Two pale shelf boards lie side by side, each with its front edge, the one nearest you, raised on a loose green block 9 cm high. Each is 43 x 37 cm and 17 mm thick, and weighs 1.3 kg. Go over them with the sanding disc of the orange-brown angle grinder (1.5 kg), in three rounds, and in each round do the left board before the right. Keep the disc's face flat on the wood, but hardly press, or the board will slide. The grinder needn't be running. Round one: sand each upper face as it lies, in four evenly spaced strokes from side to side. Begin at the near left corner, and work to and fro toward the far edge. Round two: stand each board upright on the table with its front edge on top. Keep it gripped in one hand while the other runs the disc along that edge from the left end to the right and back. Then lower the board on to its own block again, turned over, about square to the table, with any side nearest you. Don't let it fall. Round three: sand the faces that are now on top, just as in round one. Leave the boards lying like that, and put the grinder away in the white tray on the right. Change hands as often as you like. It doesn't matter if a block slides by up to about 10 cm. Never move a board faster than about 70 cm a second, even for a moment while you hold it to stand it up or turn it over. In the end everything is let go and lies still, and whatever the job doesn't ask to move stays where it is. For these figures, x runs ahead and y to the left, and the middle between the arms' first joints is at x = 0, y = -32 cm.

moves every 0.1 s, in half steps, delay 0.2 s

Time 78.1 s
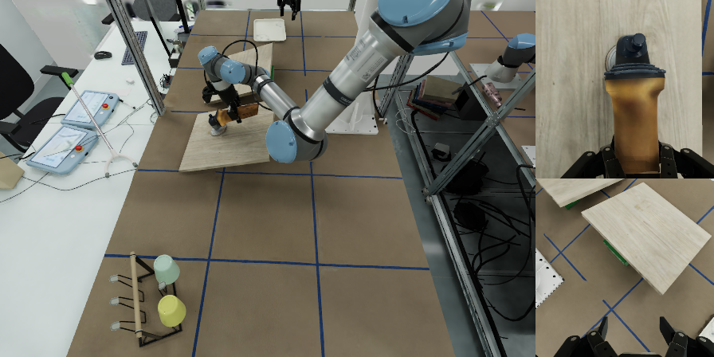C555 R525680636495598483433509573083 L468717487529596498509500600055

L509502552
L509502552
L507502552
L508502554
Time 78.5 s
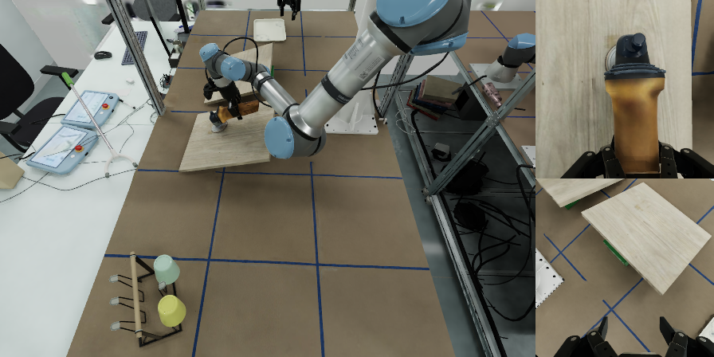C555 R525680636495598483433509573083 L468717492529596498509500600055

L507502546
L507502546
L507504546
L508504548
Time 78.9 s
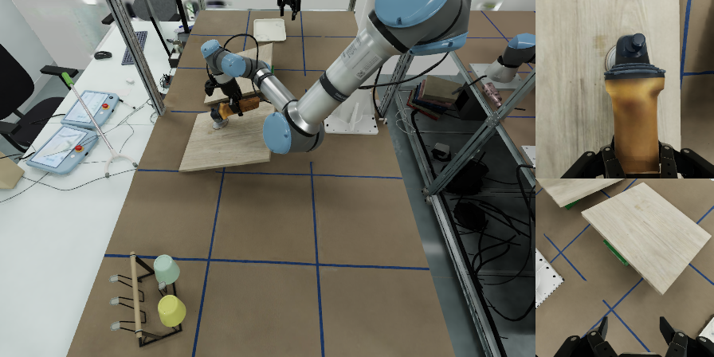C555 R525680636495598483433509573083 L469717498529596498509500600055

L509504550
L509502552501500498490
L510502553
L508502554
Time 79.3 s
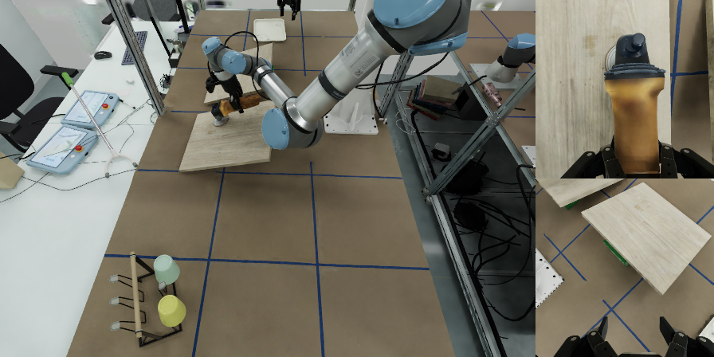C555 R525680636495598483433509573083 L469717503529596498509500600055

L510502555
L508502548
L496506535
L484508524
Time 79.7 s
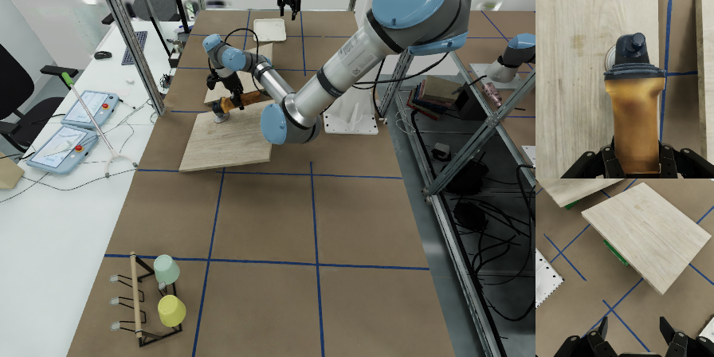C555 R525680636495598483433509573083 L470717509530595498508499600055

L472512517
L464514513
L457514509
L454512506
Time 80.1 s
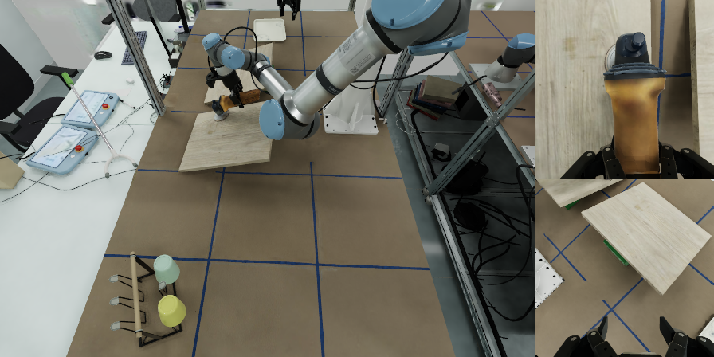C555 R525680636495598483433509573083 L467719512531595498509499600055

L460510506
L459510504
L459512504
L457512504
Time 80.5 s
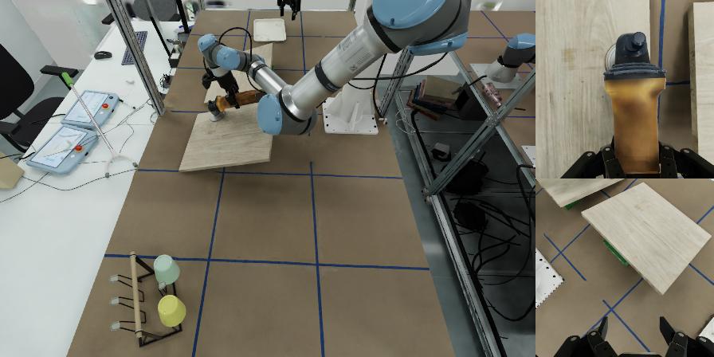C555 R525680636495598483433509573083 L463720512531595498509499600055

L456512505
L454512506
L452512506
L459510504
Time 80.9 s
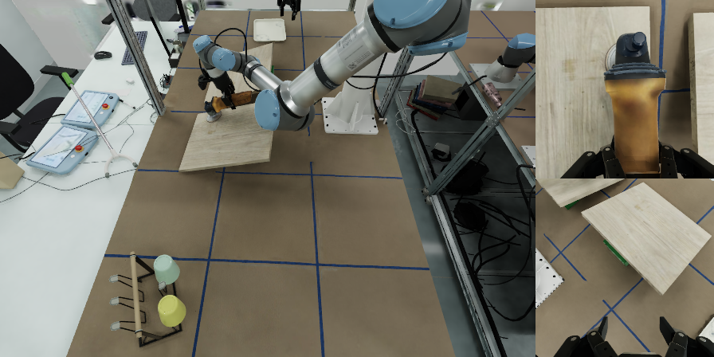C555 R525680636495598483433509573083 L457722513531595498509499600055

L459512504
L459512504
L457512504
L454512506
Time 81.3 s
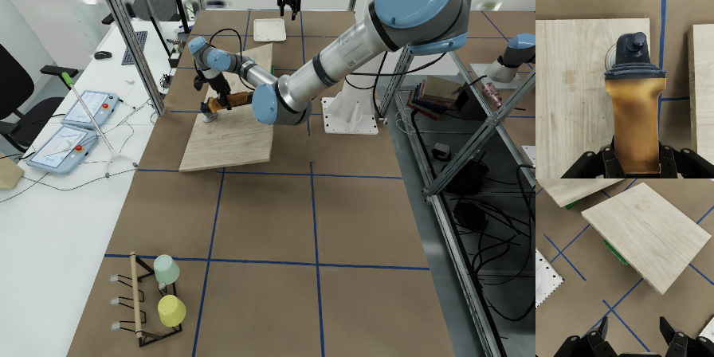C555 R525680636495598483433509573083 L452723513531595498509499600055

L454512506
L452512506
L459510504
L470508492
